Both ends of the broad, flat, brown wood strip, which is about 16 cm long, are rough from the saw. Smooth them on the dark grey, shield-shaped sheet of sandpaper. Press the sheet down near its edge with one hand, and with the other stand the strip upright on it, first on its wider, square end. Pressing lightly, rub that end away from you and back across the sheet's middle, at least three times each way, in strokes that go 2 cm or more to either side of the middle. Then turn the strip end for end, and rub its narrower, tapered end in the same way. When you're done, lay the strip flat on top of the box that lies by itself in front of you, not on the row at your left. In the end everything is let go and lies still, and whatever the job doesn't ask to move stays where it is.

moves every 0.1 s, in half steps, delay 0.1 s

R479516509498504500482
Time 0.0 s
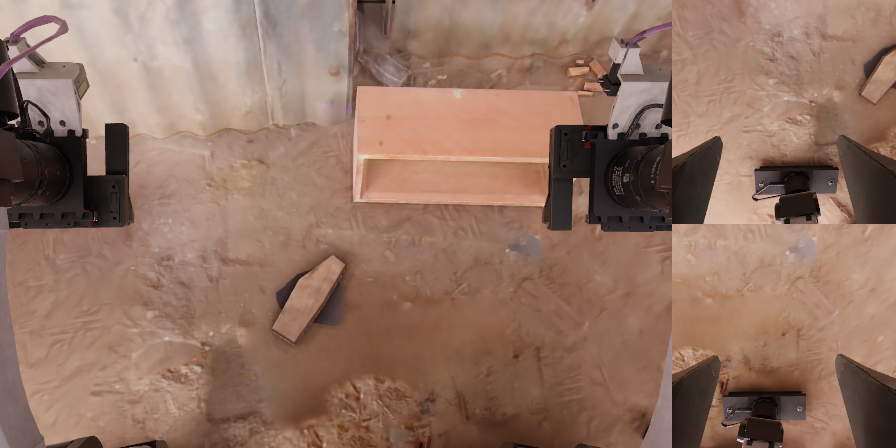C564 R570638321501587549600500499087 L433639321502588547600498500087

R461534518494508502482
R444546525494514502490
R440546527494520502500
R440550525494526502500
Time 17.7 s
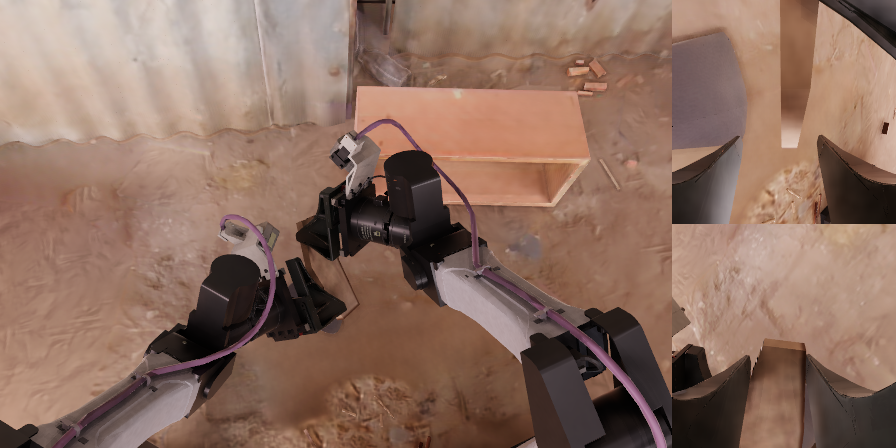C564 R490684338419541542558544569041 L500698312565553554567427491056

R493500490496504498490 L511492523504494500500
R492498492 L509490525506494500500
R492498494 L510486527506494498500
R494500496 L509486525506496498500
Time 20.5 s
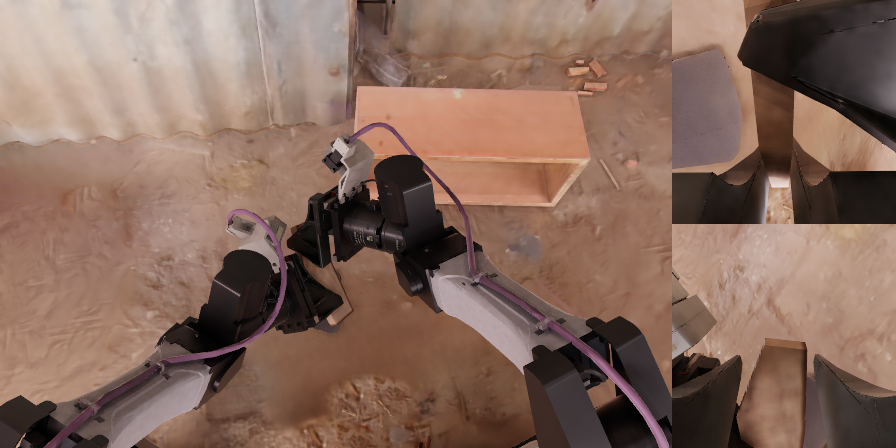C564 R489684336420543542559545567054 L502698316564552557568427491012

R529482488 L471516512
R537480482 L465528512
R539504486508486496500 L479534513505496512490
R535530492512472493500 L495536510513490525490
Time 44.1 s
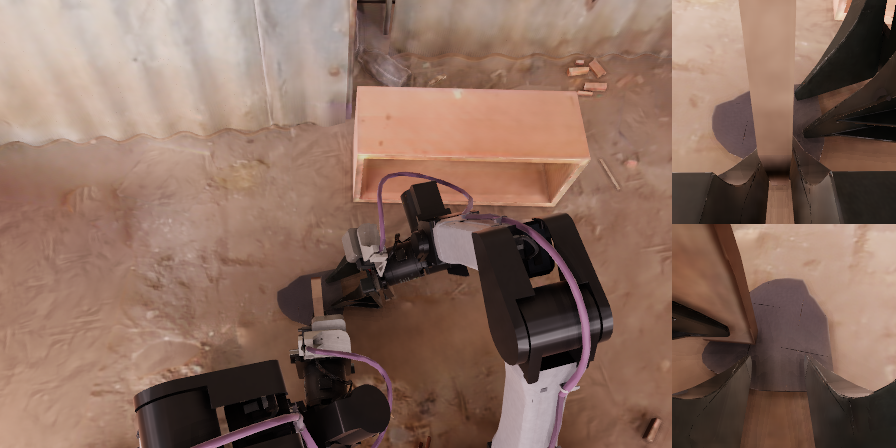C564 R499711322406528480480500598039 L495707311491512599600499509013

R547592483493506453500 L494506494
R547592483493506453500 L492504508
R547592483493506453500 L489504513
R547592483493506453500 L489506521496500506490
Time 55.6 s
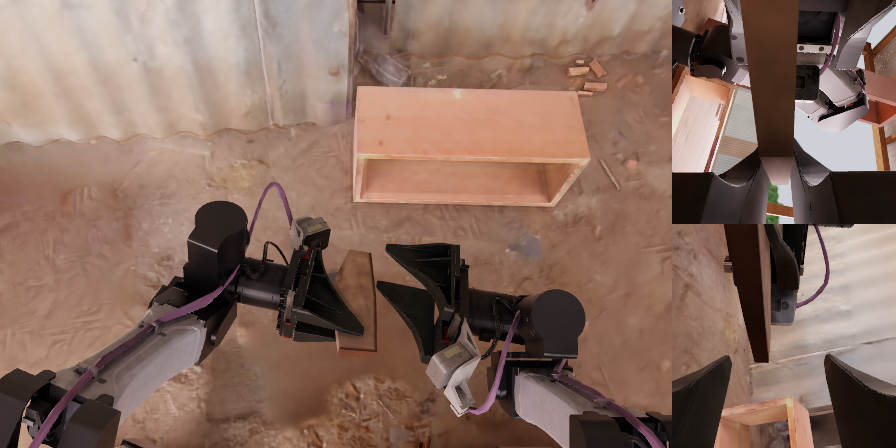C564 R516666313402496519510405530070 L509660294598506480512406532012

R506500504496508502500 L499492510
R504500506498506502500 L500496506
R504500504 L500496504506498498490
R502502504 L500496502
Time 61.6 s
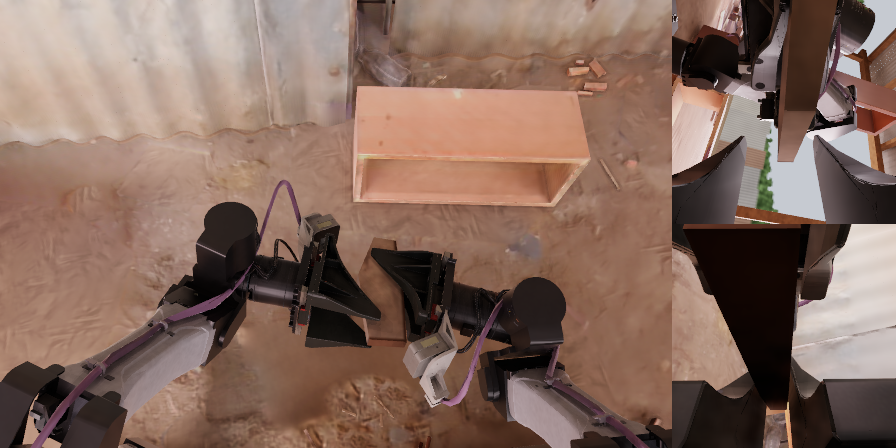C564 R514666318404496527512405528013 L511660295598507482513408537050

R510522503469514510490 L457522517545502491500
R499524514461522516490 L463530520559502487481
R498524526459532518490 L468532526571502486481
R498522532459536520490 L476534531571502486489
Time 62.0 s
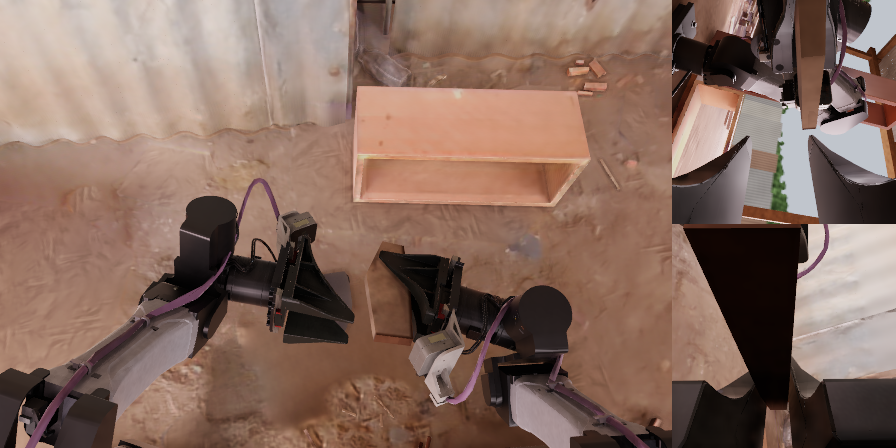C564 R514669318406496534519411542013 L505665296598507483511404524032

R500522536459540522490 L478538533573502486500
R500522536459542524490 L484538533575502488500
R498526536457544523490 L486540535575502488500
R498528534457546523490 L492542538579504489500
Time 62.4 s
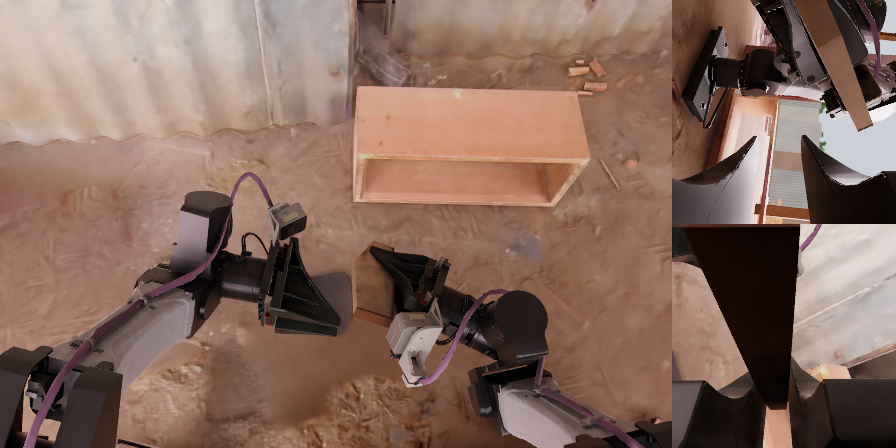C564 R510672322414496550535424555013 L502673299598509485508400495031

R498528532459548524490 L496544540577504491500
R498528530461548524490 L498546540577506493500
R500532528458550526490 L498546540574506496500
R503532524460550526490 L495550544578504497500
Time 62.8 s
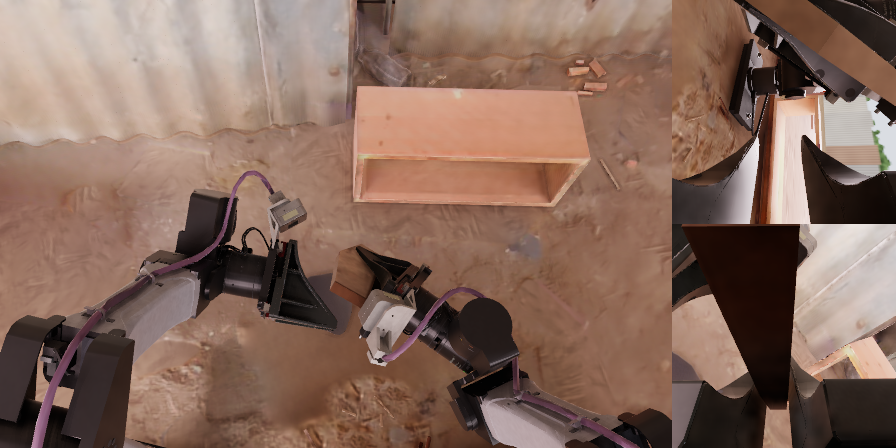C564 R506677324424500565552440561013 L501680302598511483506405469031

R503528522462552526490 L493554546582504497500
R505526520464552526490 L489554545576506498500
R505520520466552526490 L487554547574506498500
R503512520470554528490 L485554551578508497500
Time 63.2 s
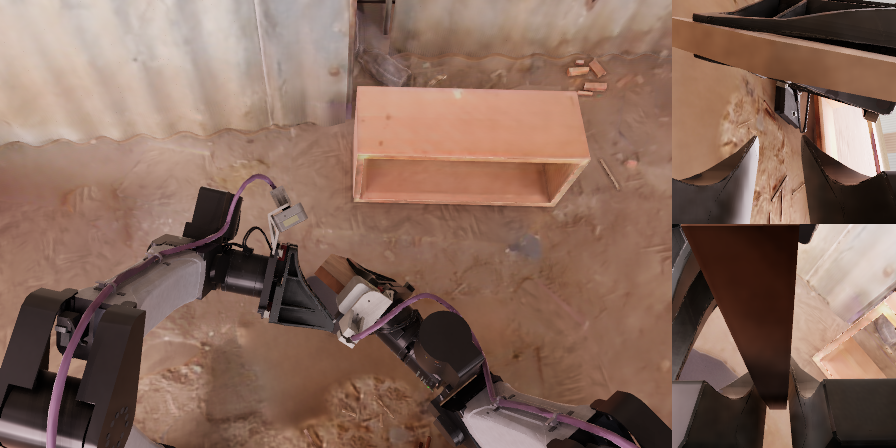C564 R503684323436509577566455560013 L500687304597516483504416446031

R501508518474554531490 L481552549576508498500
R501510512476554531490 L479550549576510498500
R504512508478556531490 L477550549576510498500
R502514502480556531490 L475548551578512497500
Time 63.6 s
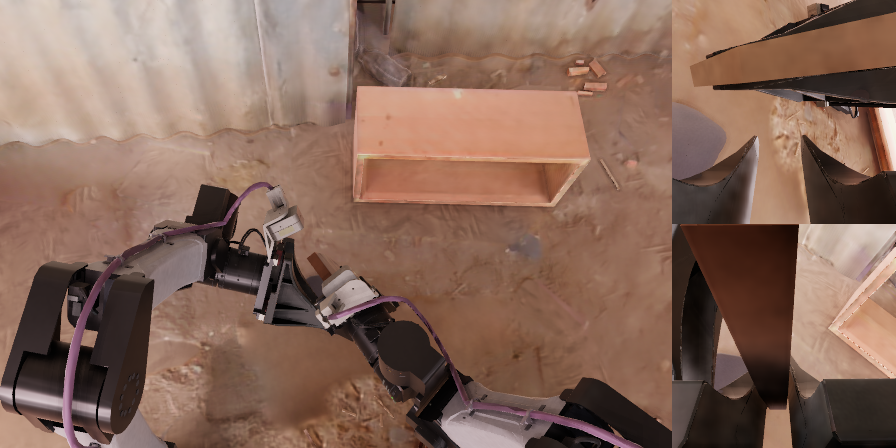C564 R500690322455517588583472548013 L497695309596521484501437422031

R500514500482556533490 L475548549574514498500
R500518494486556533490 L475546549574516498500
R498518492490556533490 L475544551574516498500
R499518488494554530490 L475542549570516498500
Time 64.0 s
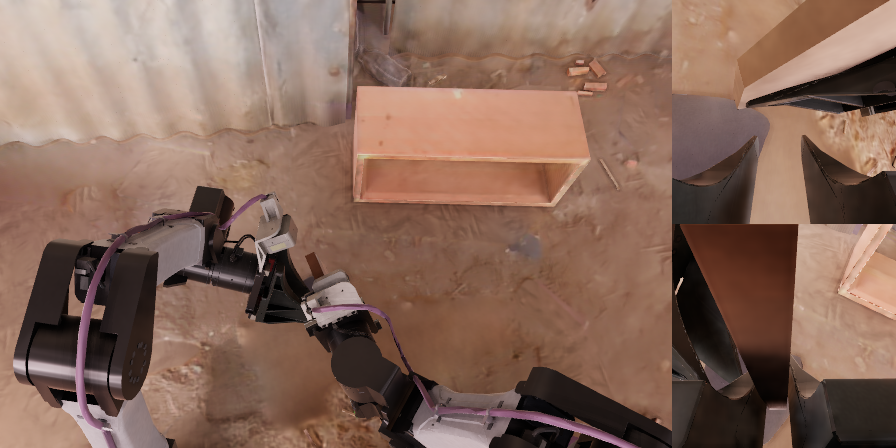C564 R498695319471522593593483533013 L494700312595525483495459409031

R501512488498548528490 L475538545564516498500
R500506492502542528490 L480532539554516499500
R504496500505532522490 L486522533542510498500
R502496500505526518490 L488520529534510498500
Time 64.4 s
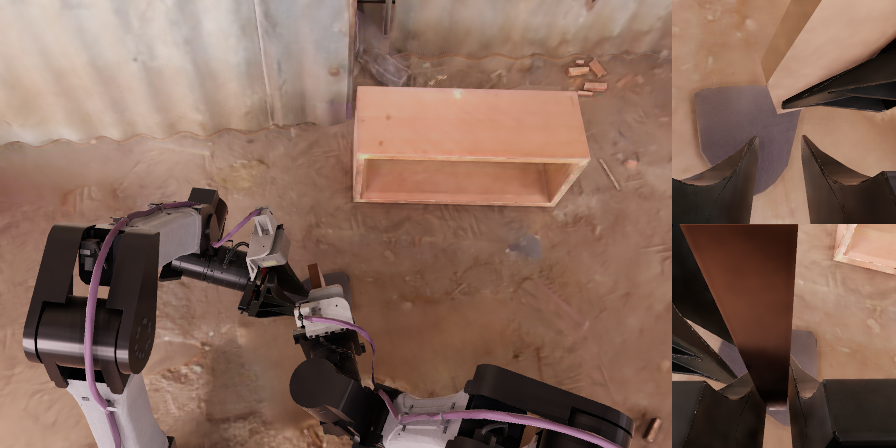C564 R497699316487522597598491516013 L491704316594528482487481403031

R500496498505522516490 L486518525528508498500
R496500494505520514490 L486520527526506500500
R496500494505520512490 L486518525526506500500
R496500496507520512490 L488516525524506499500
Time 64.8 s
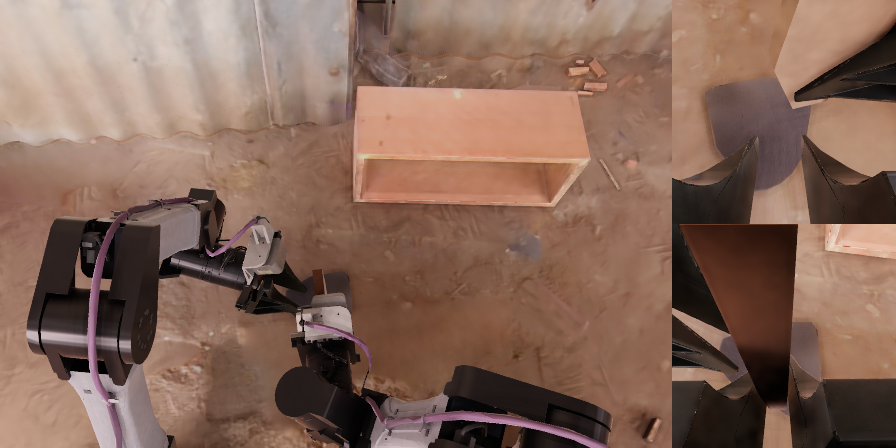C564 R497701314493521598600494508013 L490706317594530482483491402031

R494498496507518514490 L487518523522506499500
R498498498507516512490 L489516521518504499500
R500492500505512510490 L491514519512504499500
R500492504506510506490 L493510518508502498500
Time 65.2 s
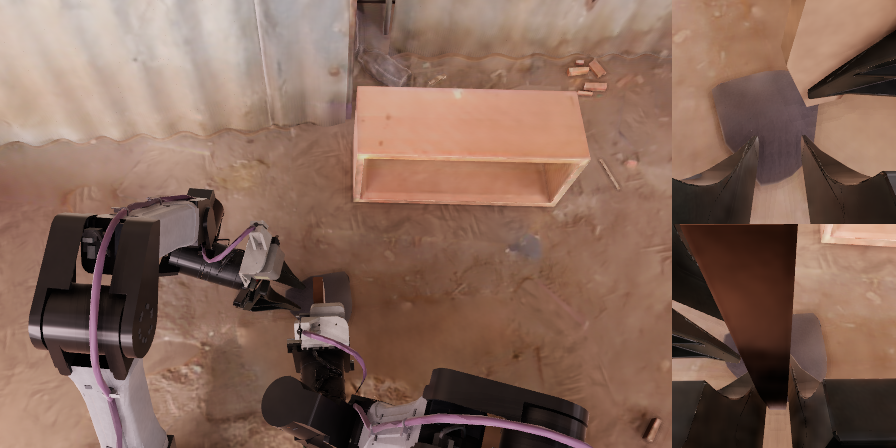C564 R496702313498519598600498503013 L489707319593531481480498402031

R498490504504508506490 L493510516508500498500
R498490504504506504490 L493508516506500500500
R498490504504506506490 L493508514
R498492504504504504490 L495506512
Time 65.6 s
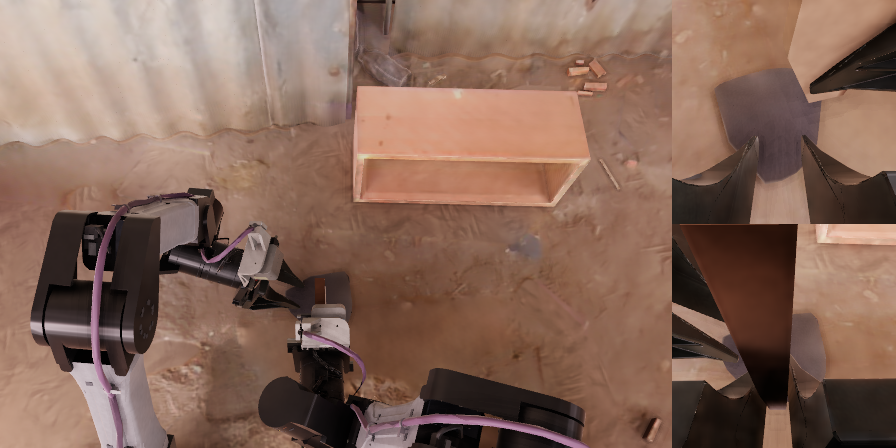C564 R496701313500518598600499501013 L489708320593531481480500402031

R498494502 L498504506
hold
hold
hold
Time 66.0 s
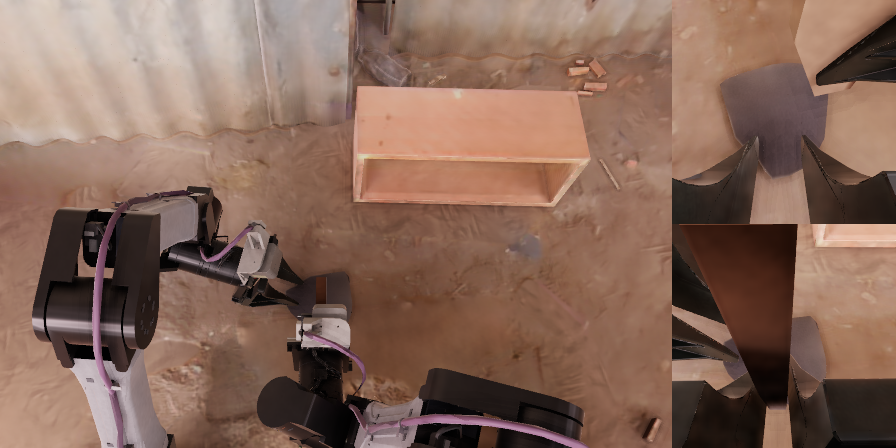C564 R496700314501517599600500499013 L489708321593531481480501402031

hold
R496504500 L500506496
R492508500498502498490 L502514492498498498500
R494508500 L503514490
